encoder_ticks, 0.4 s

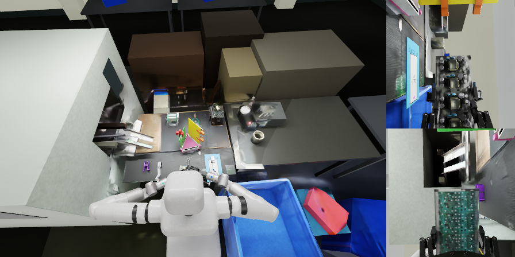R joints -8 50 -38 -115 116 20 18, 300 -8 147, 42 91 0, 0 0 -100, 66. L joints -19 69 75 -120 -128 3 -30, 279 21 147, 42 -91 -1, 1 -1 100, 52. Camera -110 -30 1330, 53 -2 -85, -6 -100 -2
1955,2614,1611,745,3369,2276,2248,66,1829,2831,2897,682,596,2081,1710,52

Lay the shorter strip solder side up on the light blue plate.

1954,2614,1611,747,3367,2276,2248,26,1830,2830,2898,681,596,2076,1708,70
